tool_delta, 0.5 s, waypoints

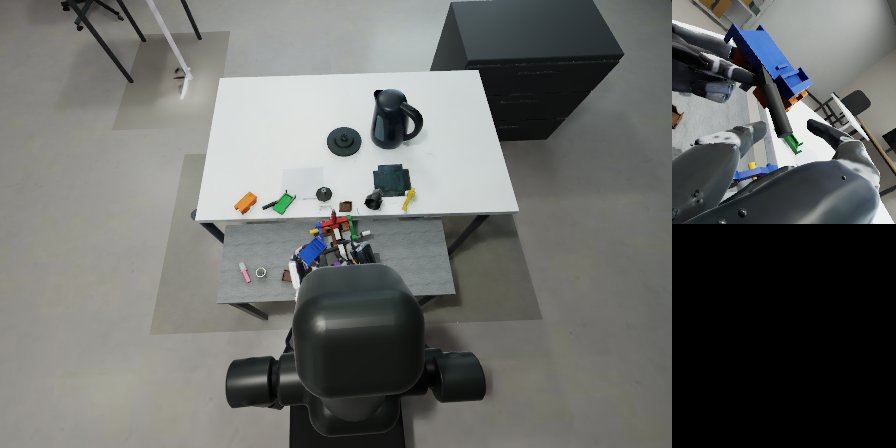R -8 936 318, -92 9 38, 20 -73 65, 33, tips -2 98 167, -3 153 182, -10 98 117, -31 99 119, -48 100 120. L -92 942 312, 67 -42 61, -73 -24 64, 40, tips -7 108 159, -6 172 168, 8 110 110, 33 113 109, 41 114 111. Camera 1092, -1 92 40, 100 2 0

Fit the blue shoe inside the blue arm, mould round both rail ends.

R505498504519509470507t500500500i500500500 L500499500500500500460t500499500i500499500
